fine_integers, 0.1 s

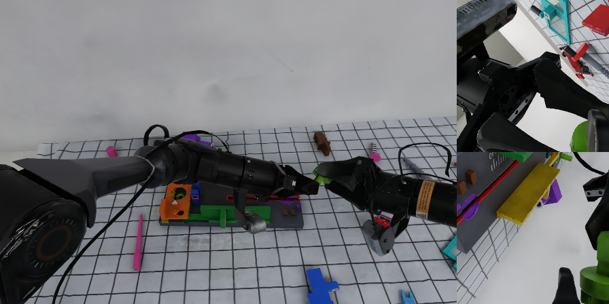R 332 -126 180, 58 74 -34, -5 45 89, 46. L 321 -91 168, -3 -95 -32, 66 22 -72, 10. Camera 24 39 577, 69 2 -72, -1 -100 -4
33171,-12626,18032,3745,21672,13589,4598,32086,-9076,16793,8311,21227,-15415,1008

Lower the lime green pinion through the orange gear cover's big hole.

32446,-13568,18470,3761,21630,13634,4659,32086,-9076,16793,8311,21227,-15415,0
